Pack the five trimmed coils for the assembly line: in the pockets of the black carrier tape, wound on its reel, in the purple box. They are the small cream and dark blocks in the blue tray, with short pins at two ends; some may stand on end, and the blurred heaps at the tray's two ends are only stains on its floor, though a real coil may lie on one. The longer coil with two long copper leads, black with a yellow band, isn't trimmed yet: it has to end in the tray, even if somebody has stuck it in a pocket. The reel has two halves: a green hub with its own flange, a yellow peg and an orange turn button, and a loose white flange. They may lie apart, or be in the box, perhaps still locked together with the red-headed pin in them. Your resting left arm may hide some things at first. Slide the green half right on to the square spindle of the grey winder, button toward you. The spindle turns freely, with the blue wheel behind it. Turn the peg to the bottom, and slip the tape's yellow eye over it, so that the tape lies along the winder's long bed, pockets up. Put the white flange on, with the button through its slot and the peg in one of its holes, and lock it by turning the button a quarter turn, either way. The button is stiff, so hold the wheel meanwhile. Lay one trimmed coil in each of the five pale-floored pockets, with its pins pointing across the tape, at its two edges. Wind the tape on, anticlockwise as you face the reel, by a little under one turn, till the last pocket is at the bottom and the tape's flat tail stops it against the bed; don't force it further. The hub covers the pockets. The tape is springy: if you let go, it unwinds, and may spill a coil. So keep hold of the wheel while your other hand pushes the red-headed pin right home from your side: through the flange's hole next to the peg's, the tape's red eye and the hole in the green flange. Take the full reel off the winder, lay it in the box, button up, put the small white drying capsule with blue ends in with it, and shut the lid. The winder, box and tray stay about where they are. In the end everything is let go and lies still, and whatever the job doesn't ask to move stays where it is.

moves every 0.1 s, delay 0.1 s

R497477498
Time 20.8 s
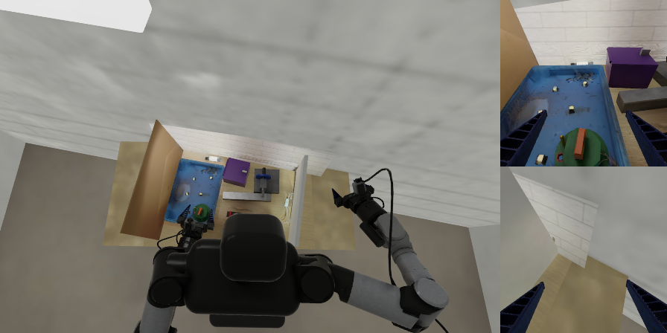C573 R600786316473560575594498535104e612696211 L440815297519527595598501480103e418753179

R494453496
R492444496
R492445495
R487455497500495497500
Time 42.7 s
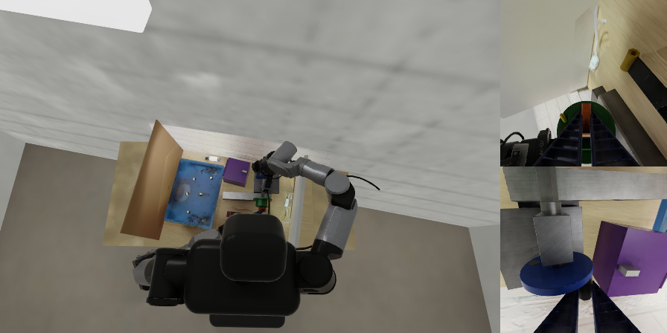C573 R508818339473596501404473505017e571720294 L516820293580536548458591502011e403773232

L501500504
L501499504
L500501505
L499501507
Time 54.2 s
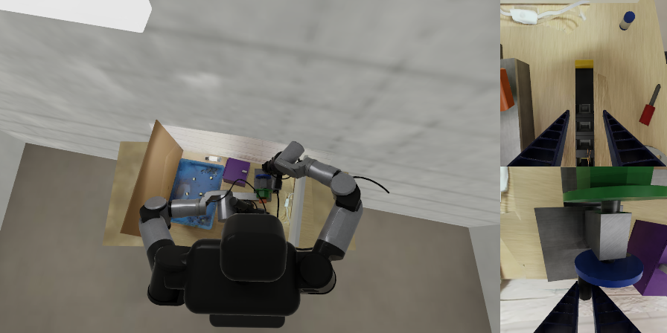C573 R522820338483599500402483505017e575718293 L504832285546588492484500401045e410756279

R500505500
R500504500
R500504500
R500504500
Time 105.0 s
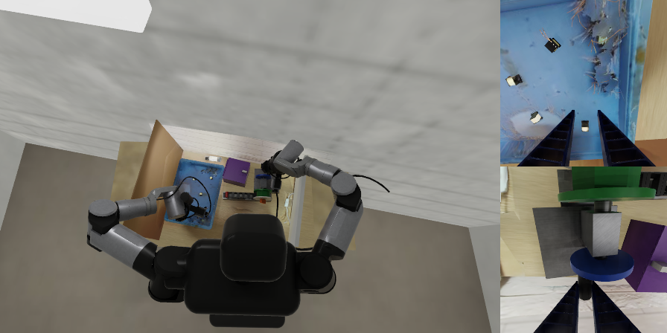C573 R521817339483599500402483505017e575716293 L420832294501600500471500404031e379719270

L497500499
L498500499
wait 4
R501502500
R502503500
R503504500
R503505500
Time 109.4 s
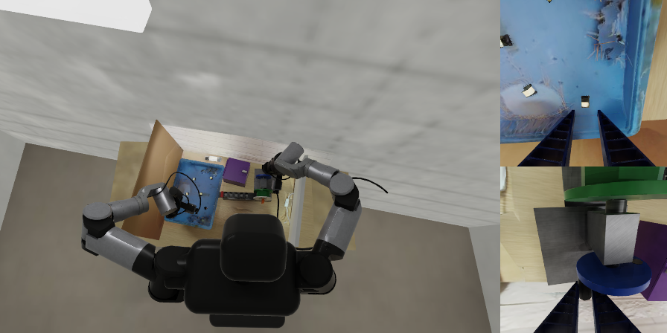C573 R522822338483599500402483505017e575719293 L408833298500600500473500404031e376715267

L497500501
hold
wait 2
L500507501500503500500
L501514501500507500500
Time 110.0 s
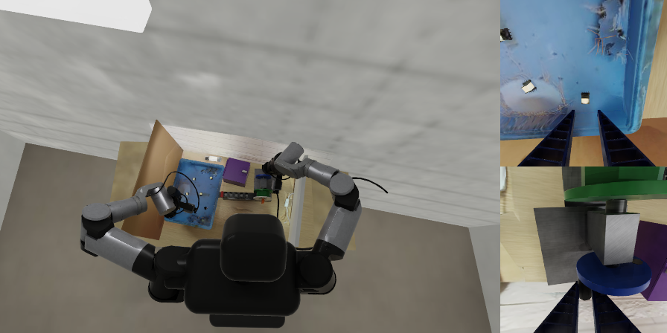C573 R522822338483599500402483505017e575719293 L407834298500600501472501404031e377716267

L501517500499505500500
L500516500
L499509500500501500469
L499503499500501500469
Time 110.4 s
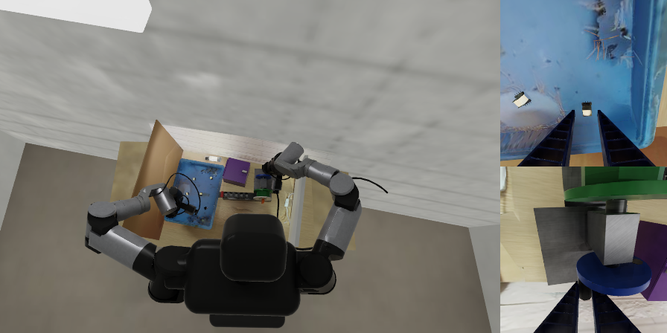C573 R522822338483599500402483505017e575719293 L408839298500600500467500406017e378719268

L500500501500500500483
L500500501500500500490
L500500501500500500490
L500500501500500500490
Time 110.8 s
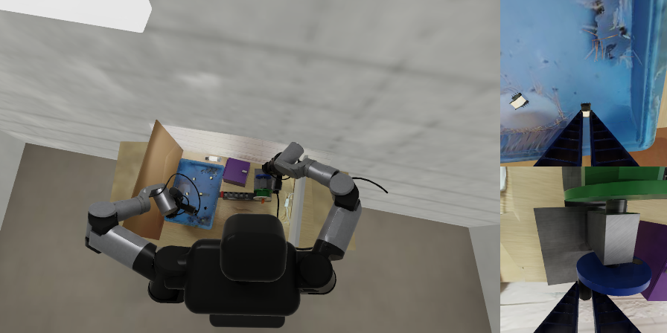C573 R522822338483599500402483505017e575719293 L408839298500600500467500406010e377718268

L500484501
L500468501
L501476503
L503492502
hold
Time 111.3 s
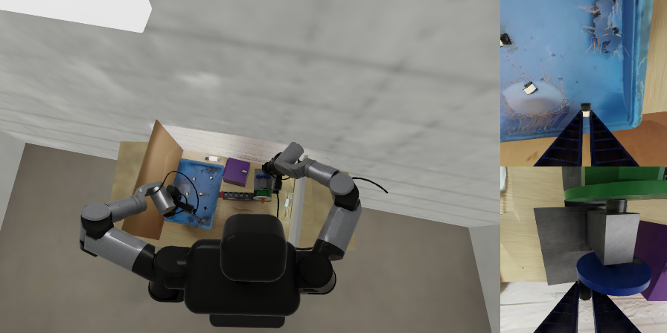C573 R522822338483599500402483505017e575719293 L407832298500600499467499406010e376714266

hold
hold
L512496503501492500490
L524493506501484500490
L532492508501483500490
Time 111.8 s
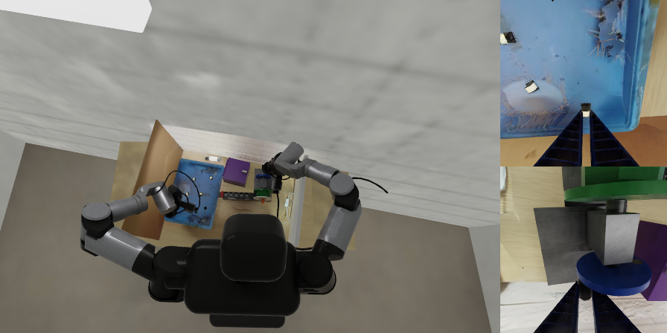C573 R522822338483599500402483505017e575719293 L412830299499600500479500402010e377715268

L529493507500482500490
L527494507500482499490
L525494507501482500491
L524494507501482500490
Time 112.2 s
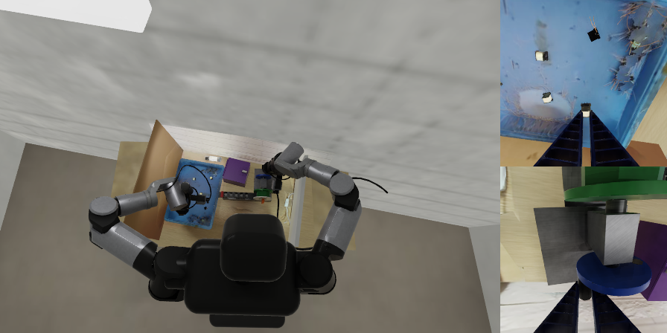C573 R522822338483599500402483505017e575719293 L422828301499600500508500400010e381718274

L524495507500482499490
L522495507500482500490
L521495508501482500490
L522494508501482500490
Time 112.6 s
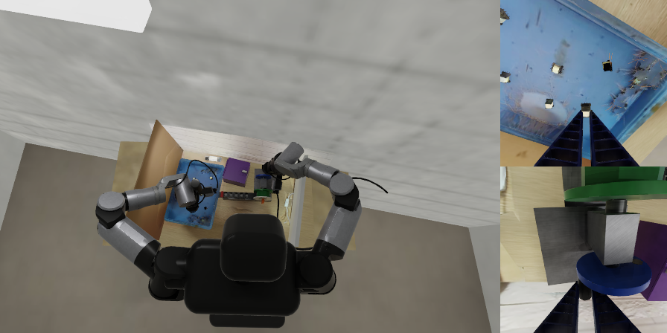C573 R522822338483599500402483505017e575719293 L432826303499600500535500406010e386721278

L521494508500481500491
L522494508500481499490
L521494508501481500490
L521494507501482500490
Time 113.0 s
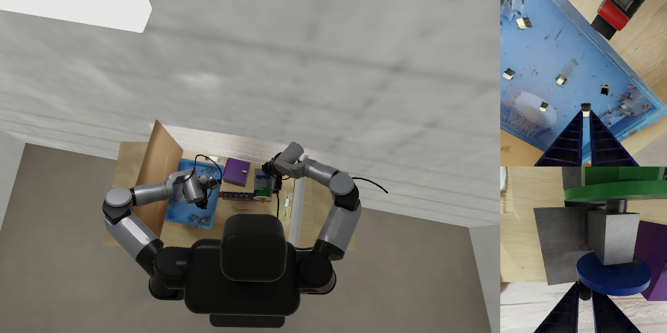C573 R522822338483599500402483505017e575719293 L440824305499600500560501420010e390724283

L522495507500482499490
L521495508500481500490
L521495508501481500490
L522495507501482500491
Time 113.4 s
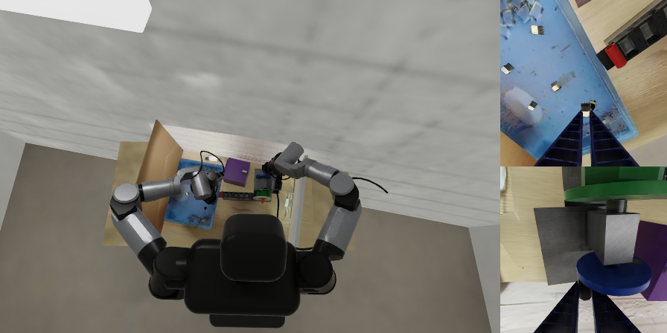C573 R522822338483599500402483505017e575719293 L449822308499600500580501440010e396727287

L522496507500482500490
L523497508500481499491
L522498508501481499490
L521500506500483500491
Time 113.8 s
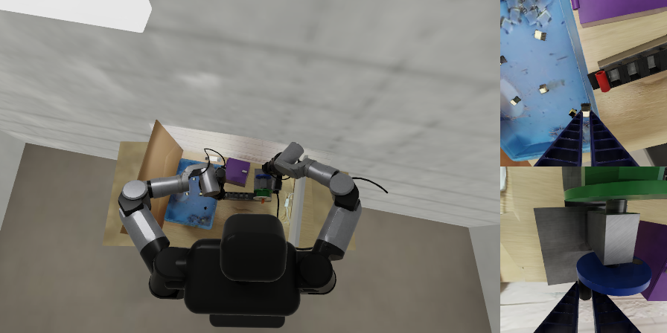C573 R522822338483599500402483505017e575719293 L458821310499600500594501465010e402729290

L519501506500485500491e516502509
L515501505500488500491e512500507
L511502504500491500491
L509503503500493500491
